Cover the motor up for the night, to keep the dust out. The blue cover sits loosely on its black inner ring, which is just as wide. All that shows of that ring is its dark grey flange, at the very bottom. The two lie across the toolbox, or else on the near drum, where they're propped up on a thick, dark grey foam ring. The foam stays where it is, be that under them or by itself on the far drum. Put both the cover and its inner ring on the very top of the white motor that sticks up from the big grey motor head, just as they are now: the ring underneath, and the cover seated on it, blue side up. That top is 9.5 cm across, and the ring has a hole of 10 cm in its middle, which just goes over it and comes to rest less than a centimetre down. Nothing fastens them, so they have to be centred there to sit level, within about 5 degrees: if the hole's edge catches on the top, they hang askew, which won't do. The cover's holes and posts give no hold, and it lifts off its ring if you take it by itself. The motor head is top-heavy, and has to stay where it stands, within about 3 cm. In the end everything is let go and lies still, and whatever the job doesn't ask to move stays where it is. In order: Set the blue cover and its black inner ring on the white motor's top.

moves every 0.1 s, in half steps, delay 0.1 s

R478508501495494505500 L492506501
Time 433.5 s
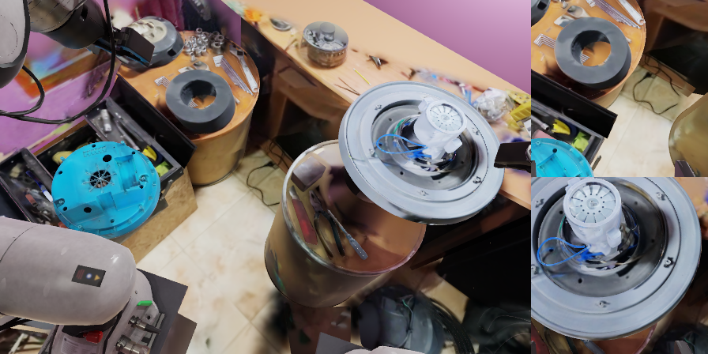C562 R608605310515587546595500470089e550559169 L449608359515588545596498472089e424557211

R456514501491486509500 L484510502496502500500
R438518504490484513500 L476516503
R436518504490484513500 L474518505494502501500
R436522502488484514500 L474516505
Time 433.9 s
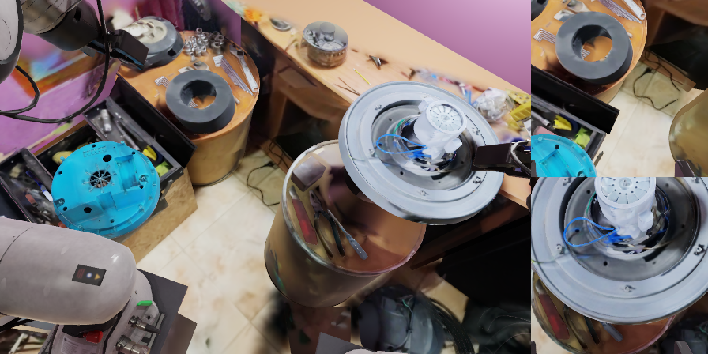C562 R598608310505591541598505478089e555558169 L445610360515589543596497472089e424556212

R434520504490484515500 L472516505494502501500
R434522504490484515500 L472516505
R434524502490484515500 L472518503494502499500
R458514503493490511500 L482510502
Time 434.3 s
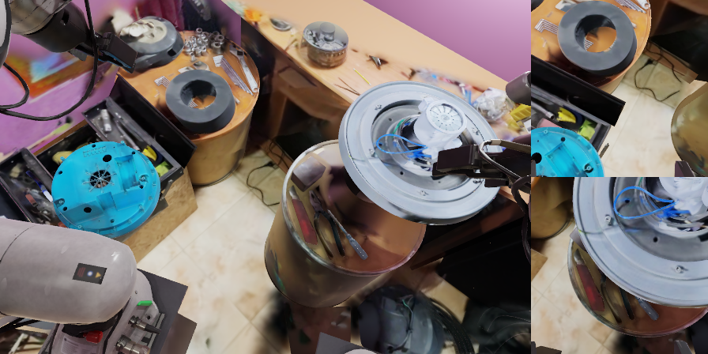C562 R584613310490594534598514490089e561555170 L440614360516590540596496471089e424554214

R458514503495490511495 L482510502496502500500
R446518501494486515495 L478514503
R428528503492484517500 L472518503494502501500
R456516505495490511500 L480512504
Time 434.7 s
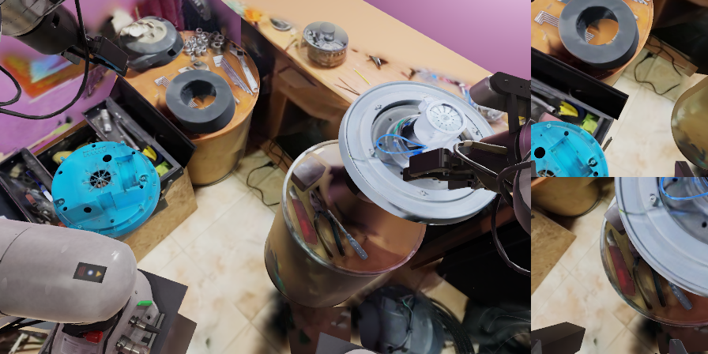C562 R573618310478594527597523498084e567553173 L436617361516591537595495470089e424552216

R458516505495490511500 L482510504496502500500
R446522503494488515500 L478514503496502500500
R430530504492484519500 L470518504494502501500
R456518505497490512500 L480512504
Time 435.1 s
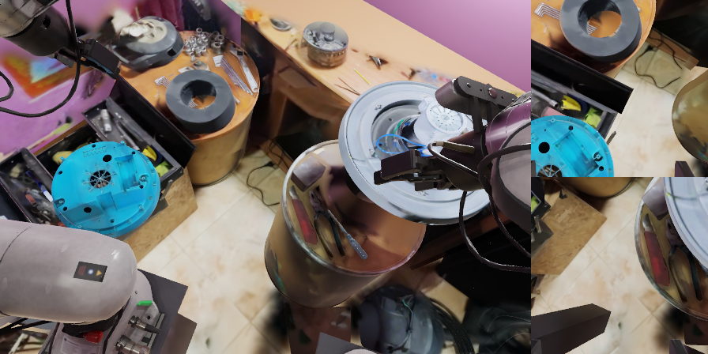C562 R561622310467592520594533505084e573549177 L432620361517592534595494469089e424549219

R460516503497492512500 L482510504496502500494
R446522501496488517500 L478514503496502498494
R430532504492486519500 L472518503
R459520509495492513500 L480510504496502500500
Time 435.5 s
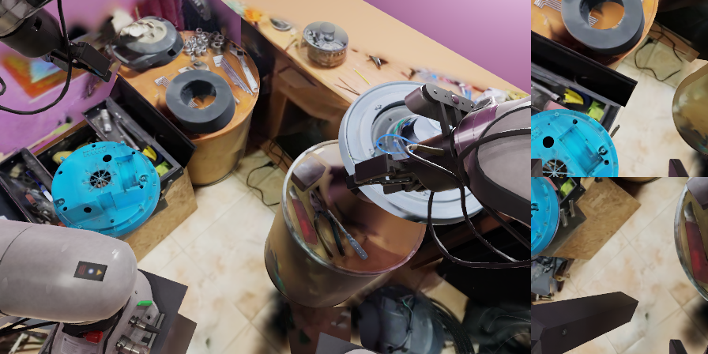C562 R552626310457589515590541511084e578546181 L428622362518593532595493468083e424547222

R461518507497492512500 L482510502
R448520502498490516500 L476514503494502501500
R432534502494488521500 L472520503
R457522507497494512500 L482512504
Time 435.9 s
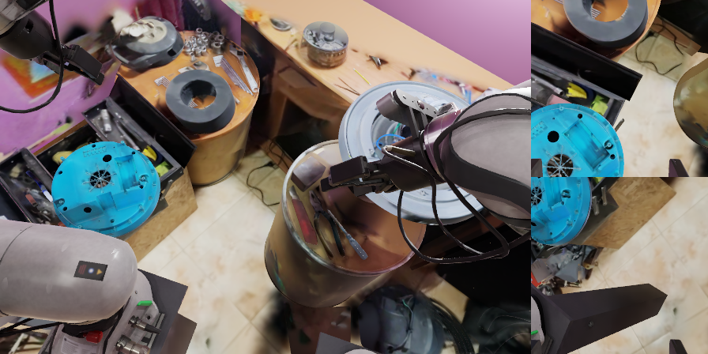C562 R540632310445583507583553517084e584542190 L423625362518594529594492468083e423545225

R461520507498494514500 L482510504496502500500
R446522503498492518500 L476514503
R434538504496490521500 L470518504494502501500
R459526509499494512500e497480555 L482512502
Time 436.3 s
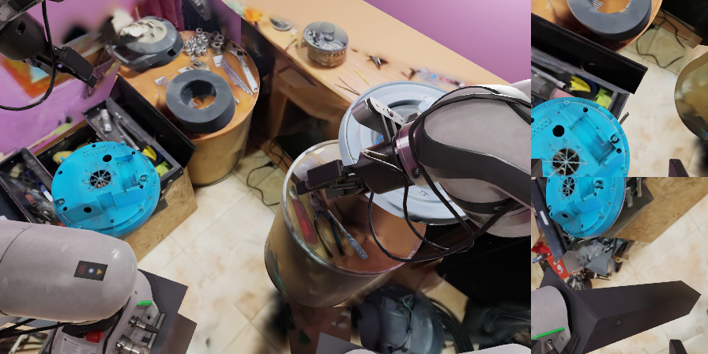C562 R529637311435576501575563520084e587538201 L419628363518595526594491467083e423542229

R461520507500496514500e492482551 L482510504496502500500
R450522504498494518500 L478514503
R434538504496492521500 L472518503494502501500
R459528509497496512500 L482512504
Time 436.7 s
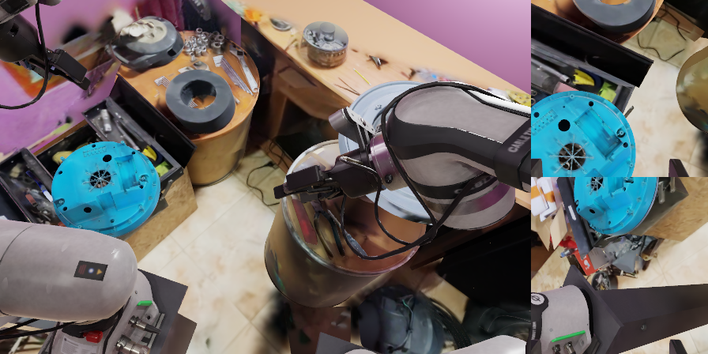C562 R520641311428569497567571522084e587534211 L415630363518595524594490467083e423541232

R461522509500498514500 L483510506496502500500
R450524504498496518500 L478514505496502498500
R438542504496496521500 L472518503494502499500
R459532511499498512500 L482512502
